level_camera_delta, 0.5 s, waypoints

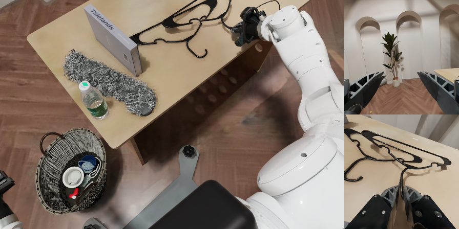R 223 766 678, -44 69 58, 63 -22 74, 7. L -509 627 120, -68 -8 73, 72 12 68, 79. Camera 809, 0 92 39, 100 0 0

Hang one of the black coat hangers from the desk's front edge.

R626398454466481449493
